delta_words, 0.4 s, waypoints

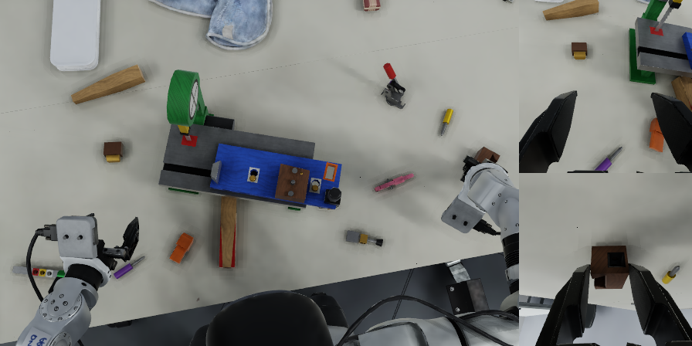R 384 895 237, 29 87 41, -84 2 55, 32. L -227 815 138, 16 55 82, 99 -13 -10, 67. Camera 926, 0 97 26, 100 0 0

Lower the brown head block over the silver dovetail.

R left 93 up 68 near 8 tipaway 6 ccw 5 tipleft 26 close 32 L right 0 tipaway 0 open 1
